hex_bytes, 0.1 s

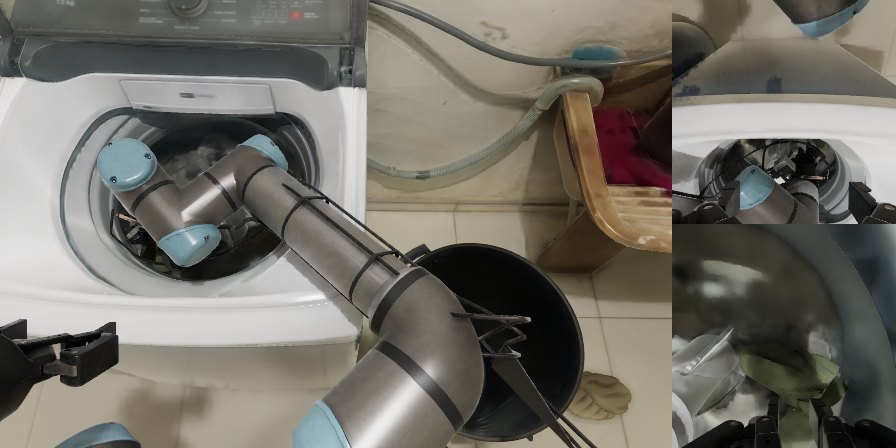R -333 864 374, -15 98 10, -75 -5 -66, 29. L -277 495 101, 1 88 48, -100 -1 3, 88. Camera 1575, 0 91 41, 100 0 0

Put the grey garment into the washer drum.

8057EE6D3800800800AB2800800800800800800000
